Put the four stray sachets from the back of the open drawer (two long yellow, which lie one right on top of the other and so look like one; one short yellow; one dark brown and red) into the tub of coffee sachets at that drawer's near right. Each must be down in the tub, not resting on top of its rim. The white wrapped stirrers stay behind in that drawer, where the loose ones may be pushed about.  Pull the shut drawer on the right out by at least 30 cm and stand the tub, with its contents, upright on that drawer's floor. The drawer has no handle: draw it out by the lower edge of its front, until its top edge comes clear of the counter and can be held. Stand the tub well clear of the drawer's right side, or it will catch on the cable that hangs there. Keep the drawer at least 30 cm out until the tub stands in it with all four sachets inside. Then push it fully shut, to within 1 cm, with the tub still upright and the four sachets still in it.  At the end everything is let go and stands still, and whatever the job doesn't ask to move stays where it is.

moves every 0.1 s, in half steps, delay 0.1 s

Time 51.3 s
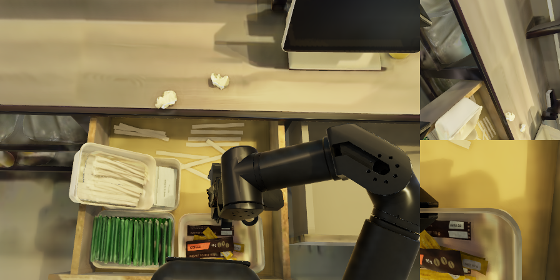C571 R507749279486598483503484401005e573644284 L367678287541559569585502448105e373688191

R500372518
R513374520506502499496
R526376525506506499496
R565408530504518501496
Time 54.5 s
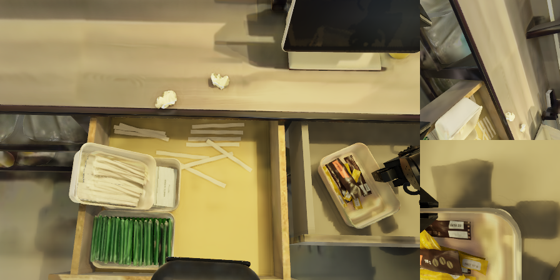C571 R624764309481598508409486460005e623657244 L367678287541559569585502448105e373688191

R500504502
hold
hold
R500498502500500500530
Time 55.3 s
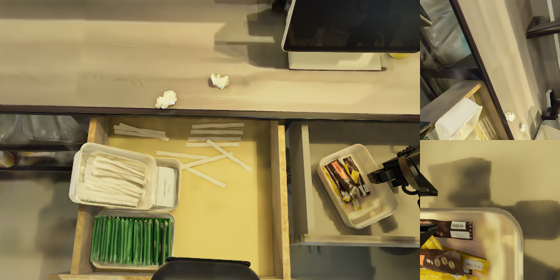C571 R624765310482598508409486460033e623658245 L367678287541559569585502448105e373688191

hold
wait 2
R504486497
R506472497
R507436493504500501500
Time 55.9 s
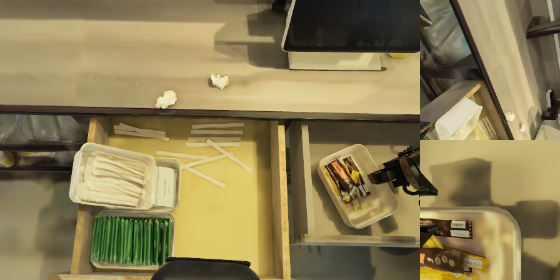C571 R624763309482598508409486461034e623657243 L367678287541559569585502448105e373688191

R509408489506502503500
R499384478517506508500
R488372467528508512500
R476384445535510518492
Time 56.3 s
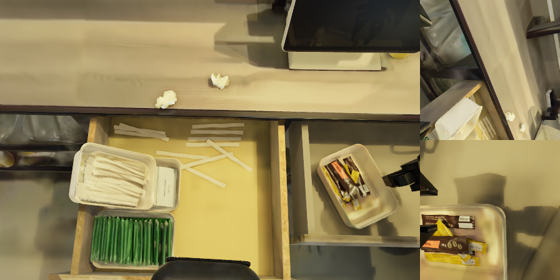C571 R627746302481597512408486462034e627661227 L367678287541559569585502448105e373688191

R473392435541510519492
R488422399539512517486
R505454370532514512490
R509472359528514512486e419530315
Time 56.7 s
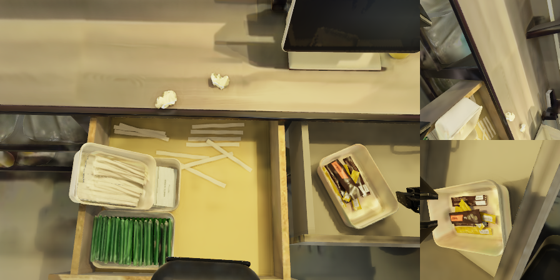C571 R623728286470588537408484464022e623687196 L367678287541559569585502448105e373688191

R508474362528512510490e397508322
R515476369523512509491
R510482380521512509500
R508516406517510508492
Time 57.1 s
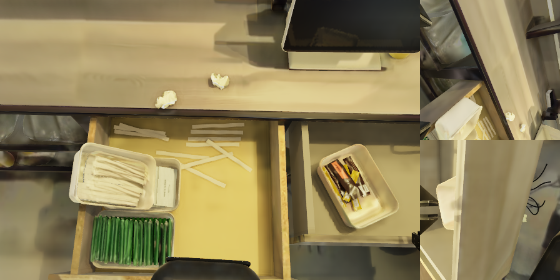C571 R623722261466576555407482467006e604692165 L367678287541559569585502448105e373688191

R506550427513508506495e410494431
R501584460505504505500e444488459
R499606478
R494594499
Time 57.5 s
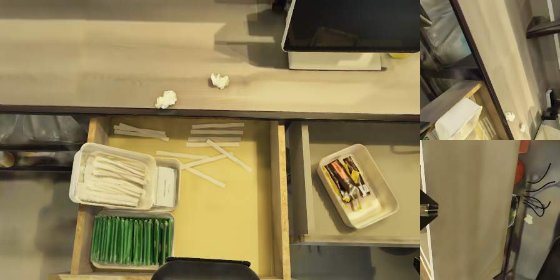C571 R625733250467570563406483470000e589692153 L367678287541559569585502448105e373688191

R495578505
R497546521e513500508
R498524529e524494511
R498506518
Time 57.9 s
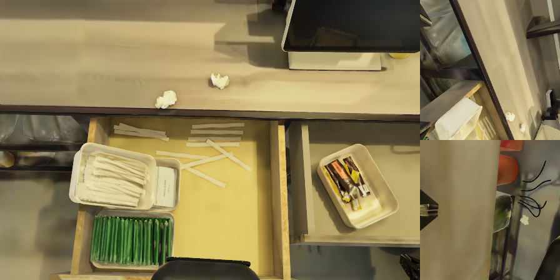C571 R625746252466570563406482470000e589695154 L367678287541559569585502448105e373688191

R499504504
hold
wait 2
R501500508
R502500514
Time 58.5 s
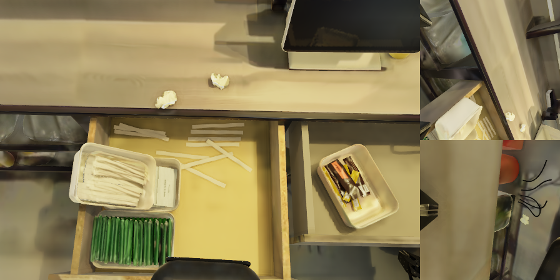C571 R624746254466570562406481470000e591694155 L367678287541559569585502448105e373688191

R501500520
R501500520
R500500528502502500500
R501500536
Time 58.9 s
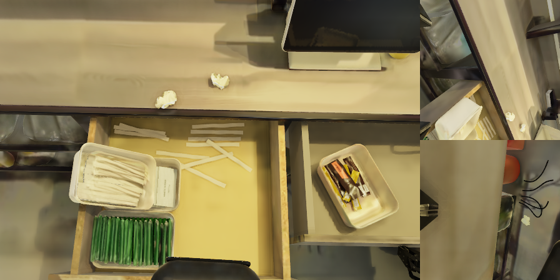C571 R625746257466571562406481471000e594695157 L367678287541559569585502448105e373688191

R499496555504500499500
R499494565504502499500
R499494581506504497500e544510544
R500494593506504497500e549508552
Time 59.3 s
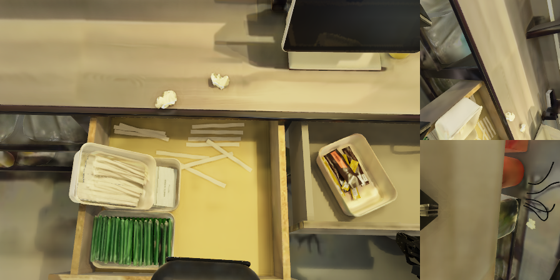C571 R625747267469570564405482474000e599698163 L367678287541559569585502448105e373688191

R500494605506502497500
R499494613506504499500
R500492621508506499500
R501492625508506499500
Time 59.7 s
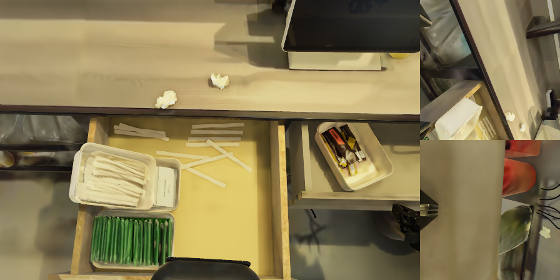C571 R626747287472569567404484477000e608701177 L367678287541559569585502448105e373688191

R501492625508506497500e549498590
R501490625508506497500e547488591
R500492617508504497500
R501494611506506499500
